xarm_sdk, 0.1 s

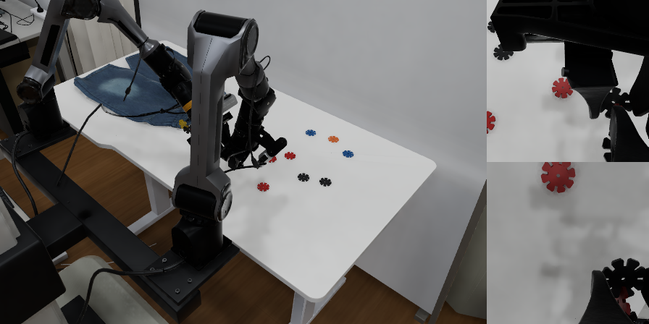R 243 -164 99, -4 25 -97, -100 -9 2, 31. L 235 -134 118, 4 -74 -68, -100 -6 1, 19. Camera -344 -717 794, 56 51 -66, 67 -74 0
right.set_servo_cartesian([242.7, -163.9, 98.9, 179.0, 14.4, -85.0])
right.set_gripper_position(261)
left.set_servo_cartesian([235.2, -134.3, 118.5, 178.8, -47.4, -85.5])
left.set_gripper_position(162)

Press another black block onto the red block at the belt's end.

right.set_servo_cartesian([242.7, -164.1, 99.0, 179.0, 14.4, -85.0])
right.set_gripper_position(0)
left.set_servo_cartesian([240.9, -135.7, 110.9, 180.0, -46.7, -85.4])
left.set_gripper_position(170)
